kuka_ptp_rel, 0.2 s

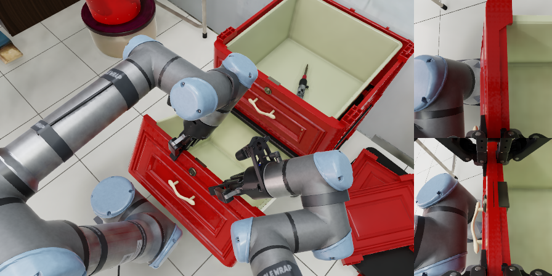R joints -35 -73 -131 -45 132 -20, 190 80 363, -40 61 -69, 88 4 -47, 15. L joints -85 -65 -117 -116 105 -88, 186 221 363, -47 21 -86, 88 3 -48, 15. Camera -36 -115 1119, 36 36 -86, 71 -71 0

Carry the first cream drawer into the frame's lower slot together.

R: PTP_REL {A1 2.47, A2 1.45, A3 -1.95, A4 2.63, A5 -2.93, A6 1.75}
R: GRIP(0.4)
L: PTP_REL {A1 0.25, A2 2.64, A3 -2.30, A4 1.76, A5 -0.06, A6 0.30}
L: GRIP(0.0)
